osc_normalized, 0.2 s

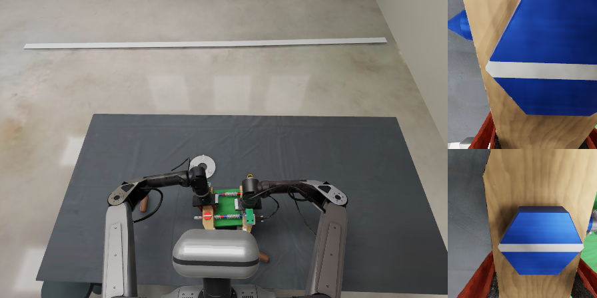R 379 -108 124, -1 0 -100, -4 100 1, 46. L 372 58 113, -25 -12 -96, 4 -99 12, 46. Camera 52 -24 1212, 50 1 -87, -1 -100 -2

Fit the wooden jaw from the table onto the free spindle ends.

[0.001, 0.009, 0.000, 0.000, 0.000, 0.000, 1.00, 0.000, 0.000, 0.000, 0.000, 0.000, 0.000, 0.96]
